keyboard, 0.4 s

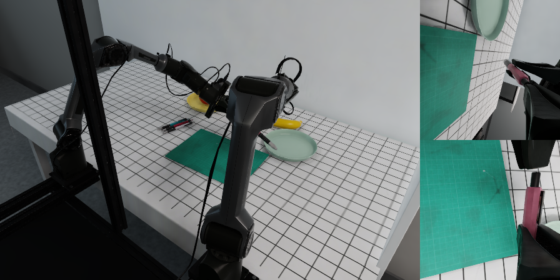R 146 544 870, -27 83 49, 67 -20 71, 13. L 86 514 910, 79 43 -43, 44 -89 -7, 0. Camera 668, 1 56 83, 100 -1 0

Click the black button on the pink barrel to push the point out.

R> d3 s1 x13 L> d10 f6 s7
